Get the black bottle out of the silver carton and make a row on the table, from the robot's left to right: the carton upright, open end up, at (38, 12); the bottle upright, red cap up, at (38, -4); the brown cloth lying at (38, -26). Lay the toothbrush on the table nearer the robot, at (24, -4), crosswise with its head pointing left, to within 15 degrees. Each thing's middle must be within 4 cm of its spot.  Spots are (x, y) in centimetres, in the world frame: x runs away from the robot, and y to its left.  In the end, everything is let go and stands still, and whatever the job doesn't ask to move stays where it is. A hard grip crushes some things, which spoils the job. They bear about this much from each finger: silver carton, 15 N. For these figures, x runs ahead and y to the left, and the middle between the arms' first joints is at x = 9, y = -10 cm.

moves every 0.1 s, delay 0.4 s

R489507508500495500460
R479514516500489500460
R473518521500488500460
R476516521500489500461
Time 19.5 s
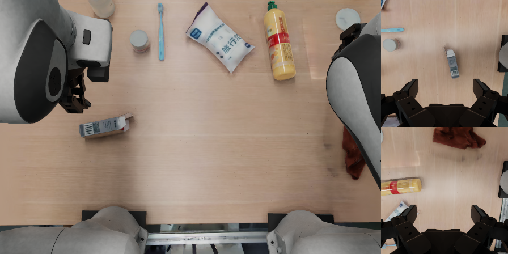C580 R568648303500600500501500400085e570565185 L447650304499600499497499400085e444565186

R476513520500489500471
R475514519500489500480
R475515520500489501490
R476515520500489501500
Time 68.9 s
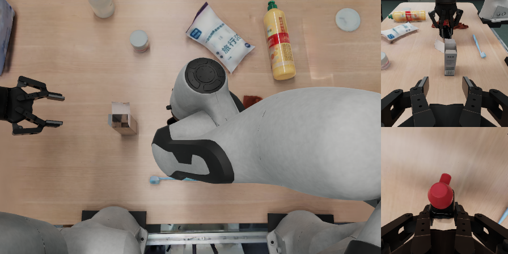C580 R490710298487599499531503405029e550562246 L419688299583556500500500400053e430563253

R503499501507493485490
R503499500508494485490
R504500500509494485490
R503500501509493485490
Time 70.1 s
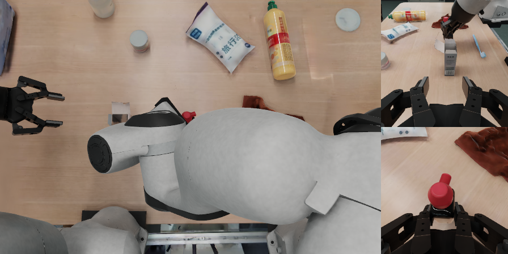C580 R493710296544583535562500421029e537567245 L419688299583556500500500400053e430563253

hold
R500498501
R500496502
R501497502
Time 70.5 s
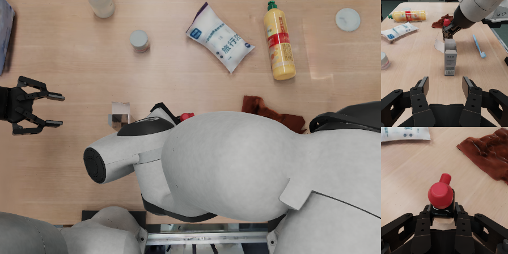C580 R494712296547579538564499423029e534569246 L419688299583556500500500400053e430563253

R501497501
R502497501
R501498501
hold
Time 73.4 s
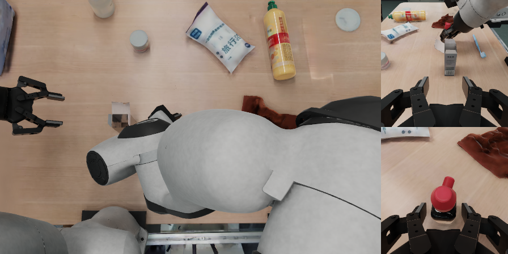C580 R494716296548578540564500423060e531571248 L419688299583556500500500400053e430563253

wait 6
R496482496498500503500
R492463493495500506500
R498450494493500509500
R506454496492500509500
R517463500489500512500
R522463502488500514500
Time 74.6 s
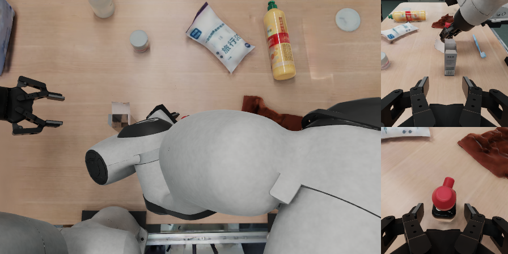C580 R493712296545580538564500423064e535569245 L419688299583556500500500400053e430563253

R531464502488500515500
R534468497488500515500
R535472495487500515500
R538472496487499515500
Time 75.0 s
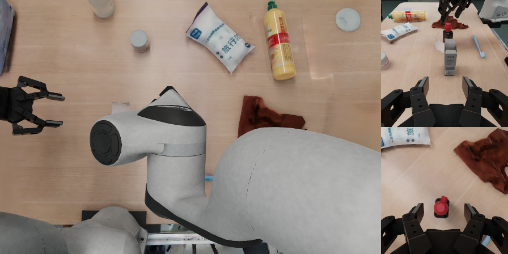C580 R496692295532591527564500423064e554559232 L419688299583556500500500400053e430563253

R540472496487499515500
R539473496488500516500
R521484497493500509500
R504496499498499502500
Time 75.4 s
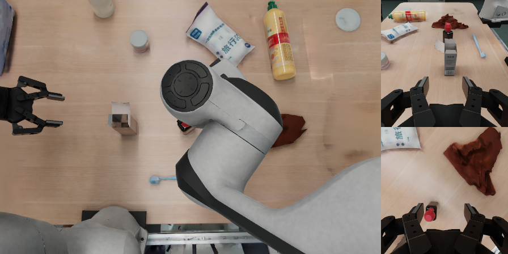C580 R511678296512599510564500423064e574557216 L419688299583556500500500400053e430563253

R493504498
R497502501e502499506
R502499502
hold
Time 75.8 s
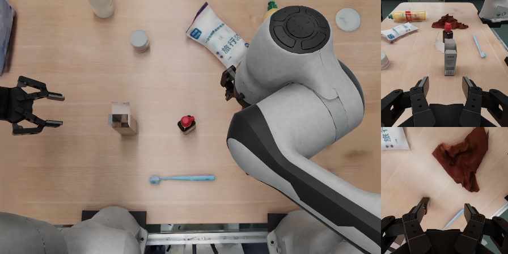C580 R524669295495600496564500423064e588560206 L419688299583556500500500400053e430563253

hold
hold
hold
hold
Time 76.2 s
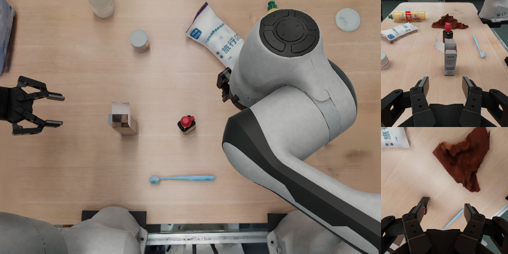C580 R523670295496600496564500423064e588559207 L419688299583556500500500400053e430563253

hold
hold
hold
hold
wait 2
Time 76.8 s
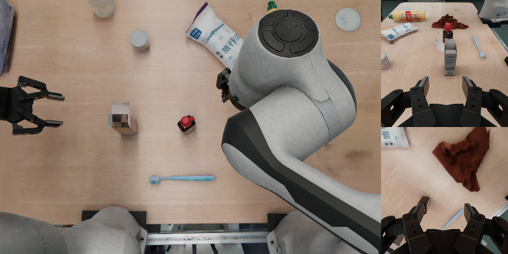C580 R523670295496600496564500423064e588559208 L419688299583556500500500400053e430563253

hold
hold
hold
hold
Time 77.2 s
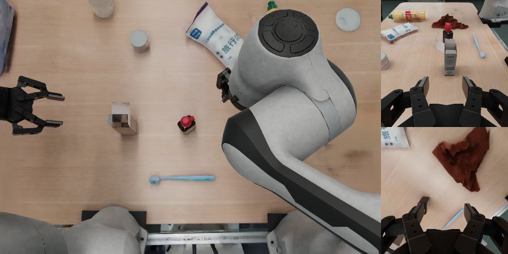C580 R523670295496600496564500423064e588559208 L419688299583556500500500400053e430563253

done
